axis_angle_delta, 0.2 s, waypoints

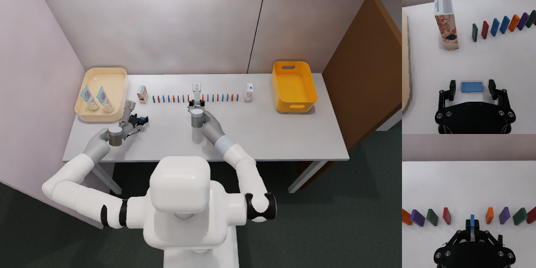R 695 -43 44, 86 -1 -51, -2 -100 -2, 6. L 589 271 41, 79 -28 -54, -33 -94 0, 60. Camera -193 -46 1184, 50 -1 -87, -3 -100 -1

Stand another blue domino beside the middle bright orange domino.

right position: 0.4 -0.5 0.6; rotation: -0.82 -0.55 0.17 1.8; gripper: 0.0
left position: 0.0 0.0 0.0; rotation: -0.44 0.75 -0.50 0.9; gripper: 6.0
